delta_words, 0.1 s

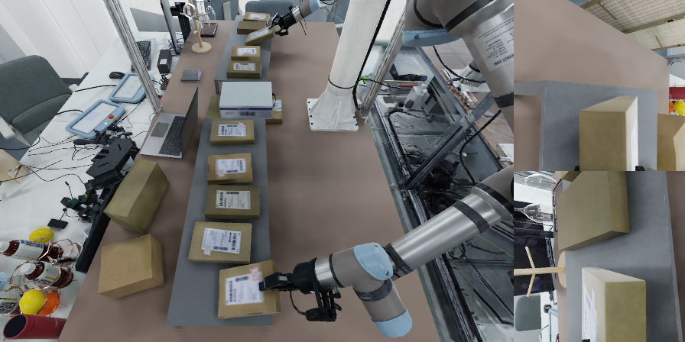R 95 729 1644, -80 58 18, 57 82 -11, 44. L 30 731 118, -73 68 -6, -68 -73 -4, 48. Camera 918, 0 81 58, 100 0 0

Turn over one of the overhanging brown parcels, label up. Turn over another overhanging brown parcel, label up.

R right 11 down 55 near 2 tipaway 0 open 15 L right 12 down 57 tipleft 1 open 33
